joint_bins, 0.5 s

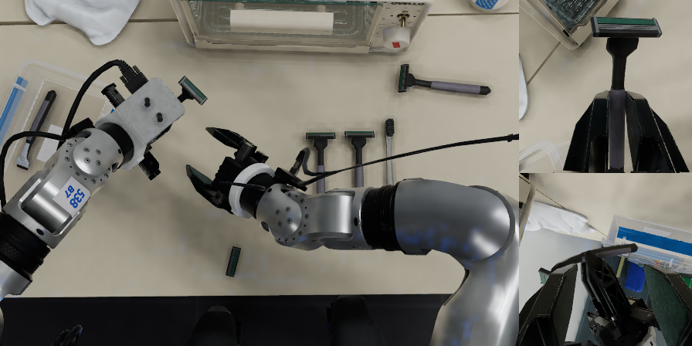R joints -106 -36 106 -15 -87 -4 32, 304 88 99, 57 64 -52, -82 50 -27, 48. L joints -93 78 -86 -7 -72 33 -10, 358 133 94, 55 -41 -73, -77 -59 -24, 11. Camera 150 -6 842, 17 4 -99, -2 -100 -4

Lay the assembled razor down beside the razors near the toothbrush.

159 151 111 140 133 168 187 87 142 115 150 131 69 111 204 0
